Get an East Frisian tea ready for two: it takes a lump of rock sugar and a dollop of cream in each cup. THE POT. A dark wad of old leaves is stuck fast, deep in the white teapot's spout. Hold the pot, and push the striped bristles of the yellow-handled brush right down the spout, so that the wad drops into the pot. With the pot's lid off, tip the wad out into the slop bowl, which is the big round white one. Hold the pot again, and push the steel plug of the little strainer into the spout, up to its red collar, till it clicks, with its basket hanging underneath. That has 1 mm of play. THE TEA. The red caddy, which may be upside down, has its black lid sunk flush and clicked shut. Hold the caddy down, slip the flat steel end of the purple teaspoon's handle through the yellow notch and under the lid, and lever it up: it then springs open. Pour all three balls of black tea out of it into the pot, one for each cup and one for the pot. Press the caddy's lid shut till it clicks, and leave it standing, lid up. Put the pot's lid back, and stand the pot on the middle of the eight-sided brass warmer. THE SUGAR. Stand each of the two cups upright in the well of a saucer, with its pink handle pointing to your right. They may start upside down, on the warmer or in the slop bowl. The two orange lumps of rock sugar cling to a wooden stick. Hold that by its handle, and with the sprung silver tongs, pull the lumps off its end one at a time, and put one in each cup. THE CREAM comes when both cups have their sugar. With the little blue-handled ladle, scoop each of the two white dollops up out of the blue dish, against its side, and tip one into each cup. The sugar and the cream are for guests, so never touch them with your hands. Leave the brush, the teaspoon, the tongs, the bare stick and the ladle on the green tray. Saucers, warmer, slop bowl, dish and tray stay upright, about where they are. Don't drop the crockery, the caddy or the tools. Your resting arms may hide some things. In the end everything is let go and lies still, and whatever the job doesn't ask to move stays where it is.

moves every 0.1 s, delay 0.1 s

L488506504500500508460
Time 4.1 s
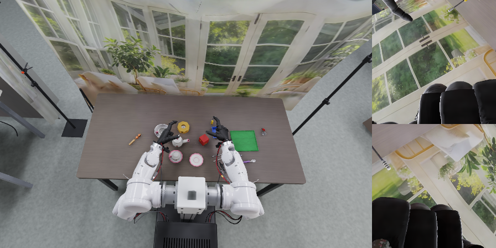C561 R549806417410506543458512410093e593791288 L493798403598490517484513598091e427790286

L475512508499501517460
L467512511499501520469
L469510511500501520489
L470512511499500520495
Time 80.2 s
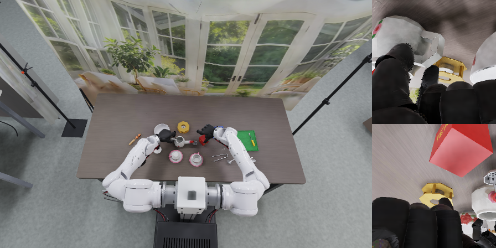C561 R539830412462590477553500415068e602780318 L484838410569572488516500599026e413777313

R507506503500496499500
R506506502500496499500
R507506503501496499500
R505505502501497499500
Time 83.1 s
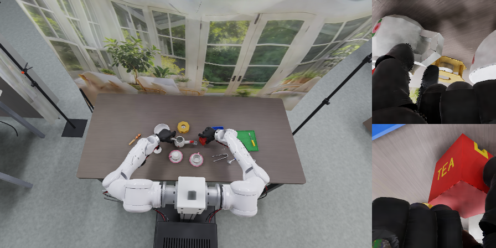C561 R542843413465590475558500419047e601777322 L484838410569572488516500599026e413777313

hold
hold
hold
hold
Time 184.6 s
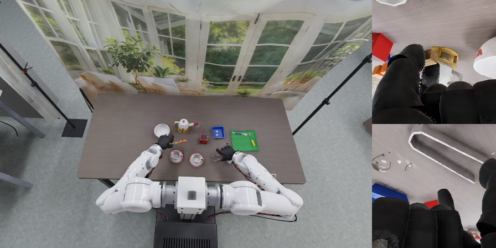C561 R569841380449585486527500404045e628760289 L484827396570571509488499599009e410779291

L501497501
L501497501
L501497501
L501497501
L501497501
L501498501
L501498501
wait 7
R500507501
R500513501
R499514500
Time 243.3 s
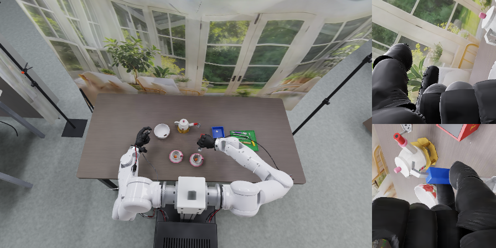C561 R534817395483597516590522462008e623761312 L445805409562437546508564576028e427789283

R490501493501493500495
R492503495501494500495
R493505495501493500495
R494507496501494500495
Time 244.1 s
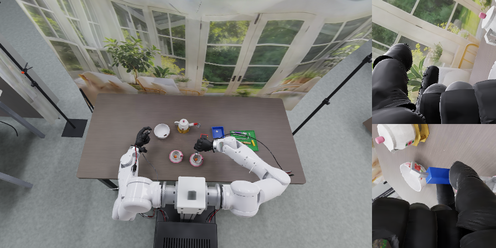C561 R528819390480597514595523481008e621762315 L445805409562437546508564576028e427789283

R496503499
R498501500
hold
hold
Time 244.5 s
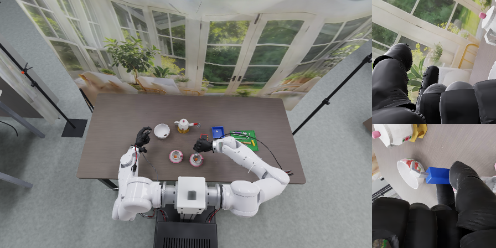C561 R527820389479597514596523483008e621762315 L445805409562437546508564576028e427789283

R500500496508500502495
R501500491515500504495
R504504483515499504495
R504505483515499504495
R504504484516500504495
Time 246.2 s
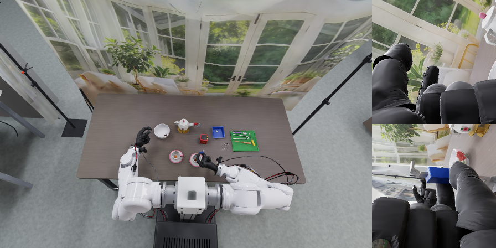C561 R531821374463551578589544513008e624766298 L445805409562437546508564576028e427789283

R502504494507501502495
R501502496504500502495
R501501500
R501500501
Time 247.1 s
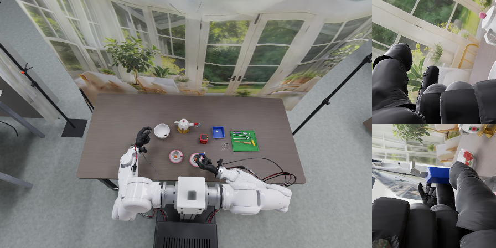C561 R531820371462543582588545517008e624766296 L445805409562437546508564576028e427789283

R506477508496512499495
R511483515495515500495
R515492521494517500495
R518497526494519499495
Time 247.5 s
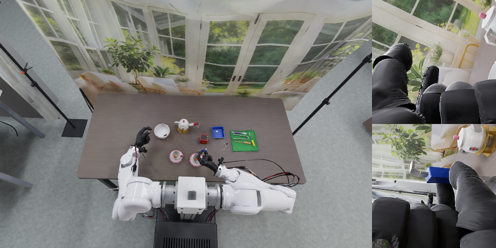C561 R535815377478549585590545498008e626764294 L445805409562437546508564576028e427789283

R518498527494519500495
R517498527494518500495
R517498528494518500495
R517497528494518500495
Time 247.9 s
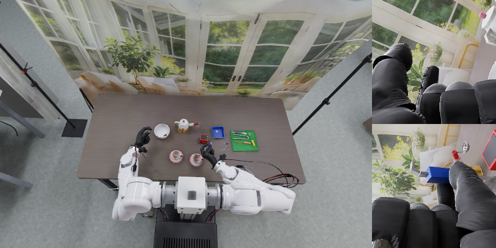C561 R543815388502557582586542469008e625765294 L445805409562437546508564576028e427789283

R517496529495519500495
R517496529495519500495
R516496529494518500495
R517496530495518500495
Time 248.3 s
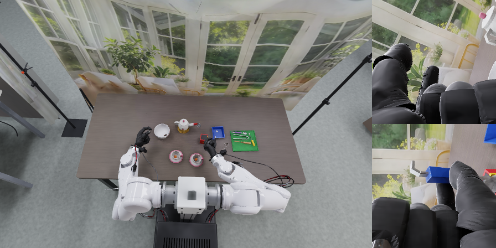C561 R551815399524564573574537443008e621770297 L445805409562437546508564576028e427789283

R518496531495519499495
R518497530494519499495
R517496531495519500495
R517496531495519500495e471519519
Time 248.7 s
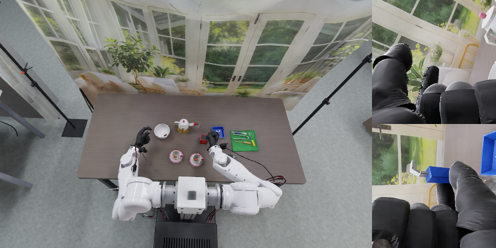C561 R559815411543569557556529422008e613777303 L445805409562437546508564576028e427789283

R517497531495519500495
R518497531494519500495
R518497531494519500495
R510496520498511500495
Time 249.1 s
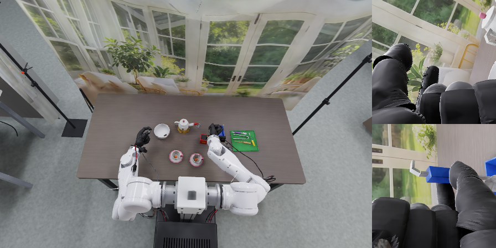C561 R567815422557573537533521408008e601783312 L445805409562437546508564576028e427789283

R508499517498510500495
R512503517495513499495
R510500518496512500495
R506504512498508500495
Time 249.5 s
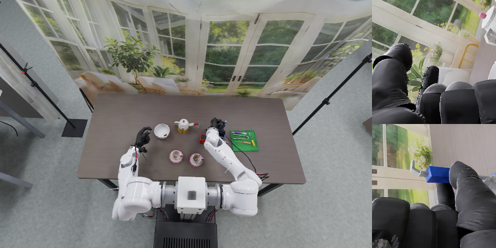C561 R571815429563574523517516403008e592784320 L445805409562437546508564576028e427789283

R503510506498505500495
R502511503498504500495
R502508502499504500495
R501507502499503500495
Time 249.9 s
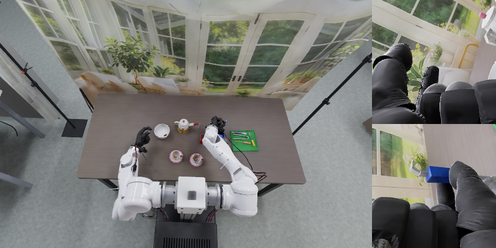C561 R573818432564575517510514401008e587784324 L445805409562437546508564576028e427789283

R501506502499503500495
R501506502499503500495
R501506502500503500495
R501504502
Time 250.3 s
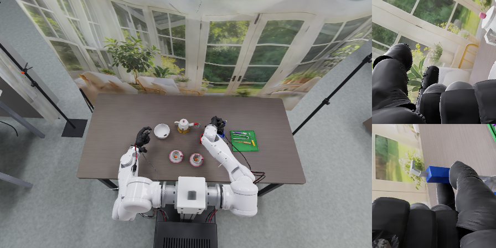C561 R573821433564575513506512401008e585784325 L445805409562437546508564576028e427789283

hold
hold
hold
hold
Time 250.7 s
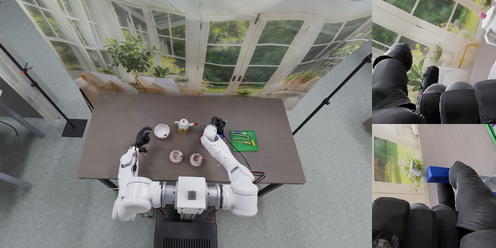C561 R573822433565575512504512401008e583784326 L445805409562437546508564576028e427789283

R500510500500500499495
R500520500
R499524499
R499520498
R495513498
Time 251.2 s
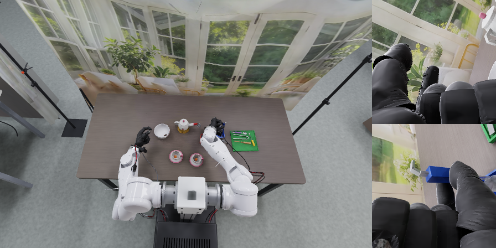C561 R573828433565575513504513401008e581784326 L445805409562437546508564576028e427789283

R492508498
R486504499
R484501499
R483500499
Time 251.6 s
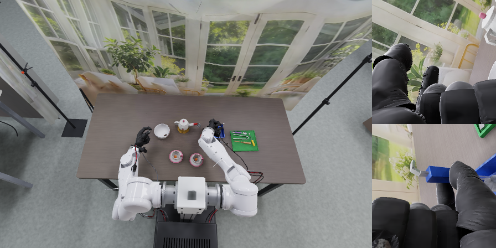C561 R569831433565575512504513401008e578785326 L445805409562437546508564576028e427789283

R485500499
R488500499
R490500499
R499500499499500508495
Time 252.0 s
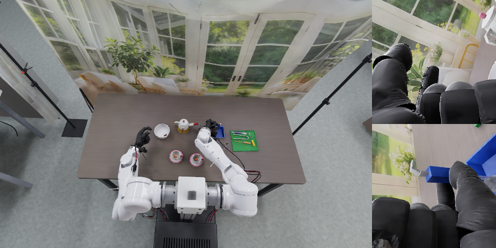C561 R564831433565575512505513401008e576785327 L445805409562437546508564576028e427789283

R507499500498500515495
R515495501499501518495
R515494500499501519495
R513494500499500519495
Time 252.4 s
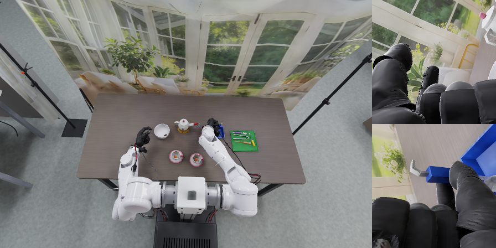C561 R565831433548587511502511401008e580785325 L445805409562437546508564576028e427789283

R513493500499500518495
R514493500499501518495
R514492500499501518495
R515493500499501518495
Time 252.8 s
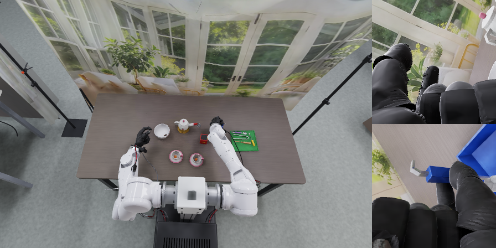C561 R569828433522597509500509400008e587786321 L445805409562437546508564576028e427789283

R515493501499501518495
R511496500499501510495
R507498500
hold
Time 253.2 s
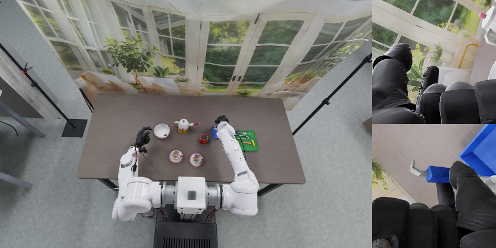C561 R573826433503600508497508400008e591785318 L445805409562437546508564576028e427789283

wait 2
R493484496501492501495
R486468493502484501495
R479471490503482501495
R473483487503483500495
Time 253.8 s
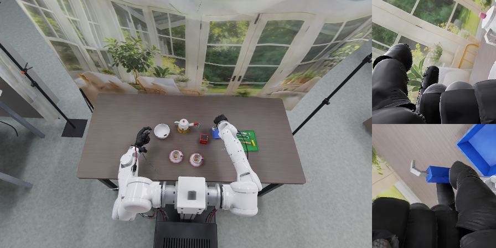C561 R569819431500600509511509401008e594785317 L445805409562437546508564576028e427789283

R479495489501489500495
R478499489501489500495
R472500486501486500495
R473501486501488500495
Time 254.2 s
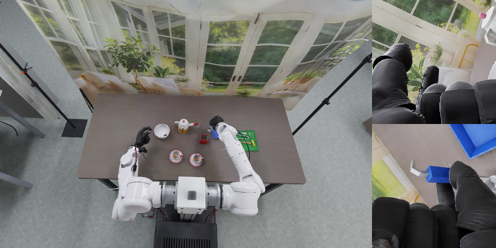C561 R559816427498599512530512405008e597784314 L445805409562437546508564576028e427789283

R473501487501488501495
R470502485501486501495
R474502487501488500495
R474501487502488500495
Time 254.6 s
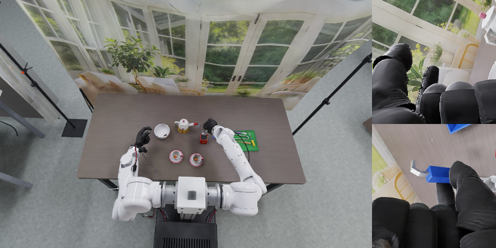C561 R547816422494599513546514412008e599784313 L445805409562437546508564576028e427789283

R470500486502485500495
R474501487501487500495
R475501488501488500495
R470500486502486500495
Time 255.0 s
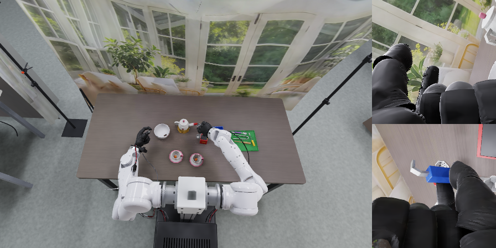C561 R536816417491599513561516423008e600783313 L445805409562437546508564576028e427789283

R473500487501488500495
R474500488501488500495
R470499487502486501495
R473501488501488501495
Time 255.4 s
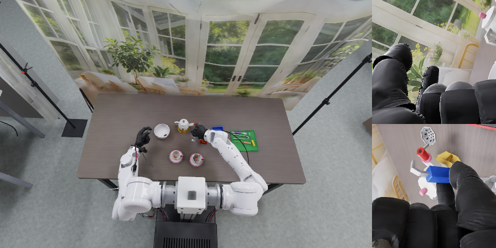C561 R525816411488598514574518436008e600783315 L445805409562437546508564576028e427789283

R473501488501488500495
R469500486502486500495
R472500488501488500495
R473501488501488500495e499493514
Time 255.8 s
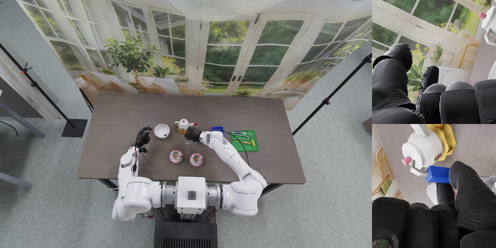C561 R514816406484598513584520450008e598782318 L445805409562437546508564576028e427789283

R469500487502486501495e498492517
R475501489502488500495
R476501489501488500495
R474500488501488500495
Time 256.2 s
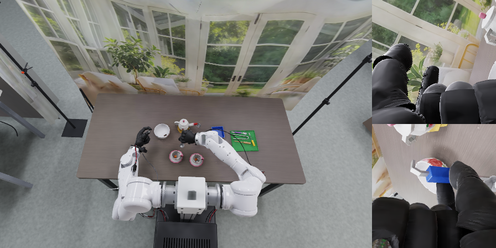C561 R502816401481597511592522469008e597779324 L445805409562437546508564576028e427789283

R476500490501489500495
R483500493501492500495
R488504495501494500495
R489506495501494500495e499492511
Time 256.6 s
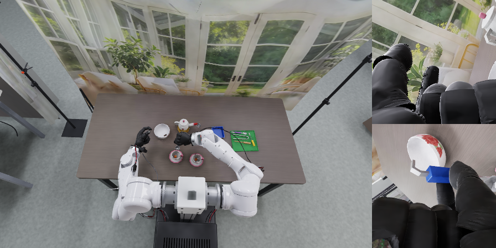C561 R495817398479597510595523480008e594778327 L445805409562437546508564576028e427789283

R490507496501494500495e500491512
R494506498501495500495
R495506498500496500495
R494504497500496500495
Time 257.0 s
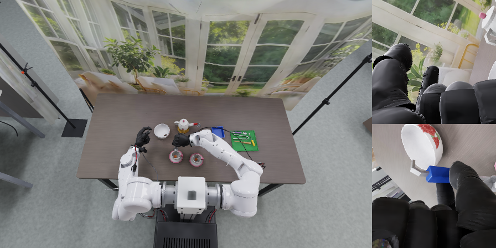C561 R491819396478597510596524487008e594776331 L445805409562437546508564576028e427789283

R493503498501496500495
R494504498501496500495
R495503498
R498502499
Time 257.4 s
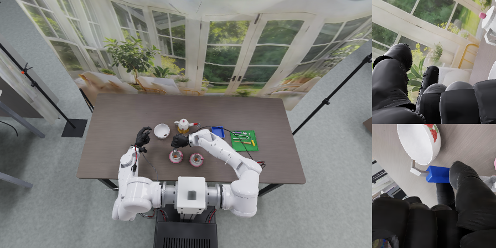C561 R489820395477597509597524492008e593775332 L445805409562437546508564576028e427789283

hold
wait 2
R501500496507500503495
R503500491514500506495
R506505485515499506495
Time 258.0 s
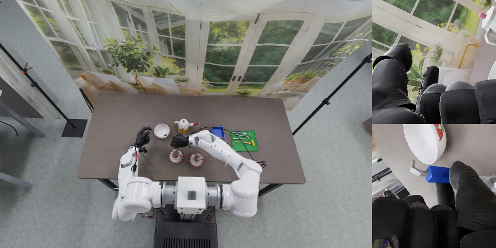C561 R489820395473594520596529495008e595776329 L445805409562437546508564576028e427789283

R506505484515499507495
R506504485515500507495
R506505484515500507495
R506505484515500507495
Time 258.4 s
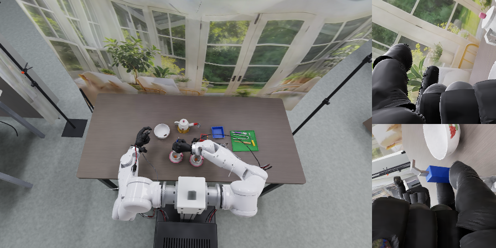C561 R491820391464585539593538503008e601778322 L445805409562437546508564576028e427789283

R506505485515500507495
R506506485515499507495
R506507485515500506495
R507508486513500505495
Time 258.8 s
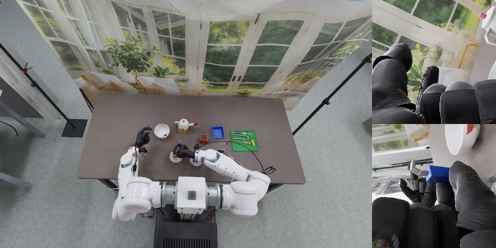C561 R492820386456568558588546513008e604779315 L445805409562437546508564576028e427789283

R506507488510500505495
R505506491509500504495
R503505494505500502495
R502504495504500502495
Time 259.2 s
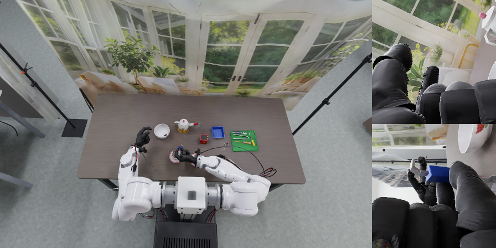C561 R495822382451555568585549521008e604781311 L445805409562437546508564576028e427789283

R502502494507500503495
R503504493508501504495
R502504493507501504495
R501504496503500502495
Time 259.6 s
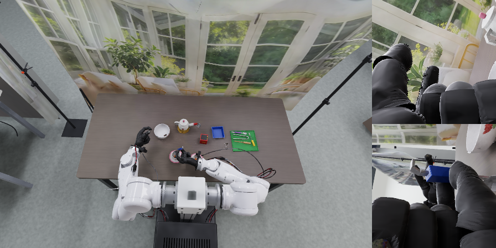C561 R496822379449545573582550526008e603782310 L445805409562437546508564576028e427789283

R500502498
hold
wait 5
R500498500493500496495
R500496500486500493495
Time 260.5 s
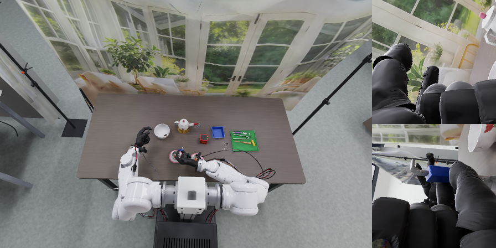C561 R496823378449546573583550526008e603782309 L445805409562437546508564576028e427789283

R500491501485500493495
R500491501485499493495
R501490502485499493495
R501490502486500493495
